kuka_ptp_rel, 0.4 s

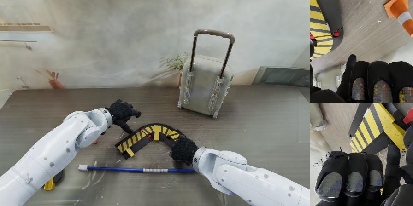R joints -71 -42 30 -105 -93 -6 14, 392 -105 29, 0 0 -100, -78 -63 0, 13, tips 17 -150 194, 13 -164 185, 3 -134 103, 12 -132 88, 23 -131 82. L joints 65 -58 -49 -82 65 -13 -14, 528 109 77, -6 -25 -97, 97 -26 1, 63, tips -56 123 191, -48 197 187, -32 128 99, -19 132 92, -5 139 85. Camera 79 -11 700, 67 2 -74, 0 -100 -2

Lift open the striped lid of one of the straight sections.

R: PTP_REL {A1 -0.08, A2 -0.63, A3 -0.48, A4 1.74, A5 -0.59, A6 0.47, A7 -1.20}
R: GRIP(0.0)
R: SET_thumb({thumb_x 0.5, thumb_y 0.9, thumb_z 0.2})
L: GRIP(64.5)
